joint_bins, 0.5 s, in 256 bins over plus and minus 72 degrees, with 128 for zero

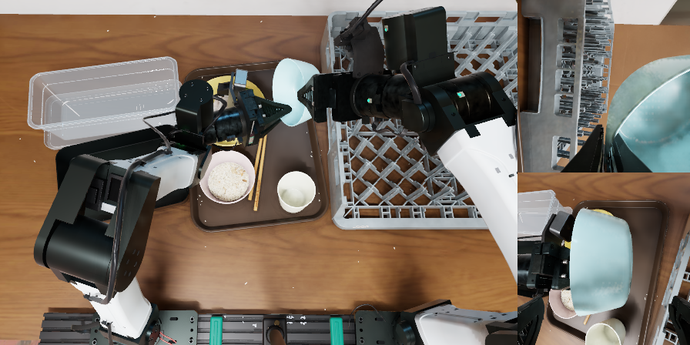R joints 19 89 85 -47 -18 11, 376 -75 264, 48 49 -73, 33 -87 -36, 91. L joints -18 111 51 46 52 -82, 401 -15 159, 33 -93 -16, 9 -13 99, 4. Camera 62 33 786, 32 0 -95, 0 -100 0

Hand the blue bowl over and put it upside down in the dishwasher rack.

130 132 126 134 129 130 255 128 128 128 128 128 128 0
